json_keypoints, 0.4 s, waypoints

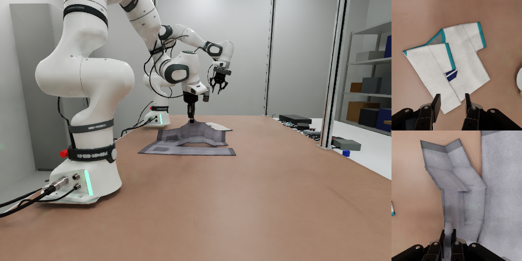R 266 0 145, 2 35 -94, -5 -94 -35, 12. L 414 474 273, -26 0 -97, -97 -2 26, 39. Camera 331 -1159 340, -4 98 -21, 100 4 0
{"right": {"points": [263.9, -41.3, 258.0, 267.2, 15.2, 150.9, 265.7, -14.8, 139.9]}, "left": {"points": [444.7, 473.8, 389.4, 385.0, 473.2, 281.1, 442.4, 474.3, 265.8]}}

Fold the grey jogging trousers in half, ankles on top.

{"right": {"points": [250.9, -143.5, 238.6, 254.3, -68.8, 144.3, 253.4, -85.4, 133.2]}, "left": {"points": [444.7, 473.9, 389.3, 384.9, 473.2, 281.1, 442.6, 474.3, 265.7]}}
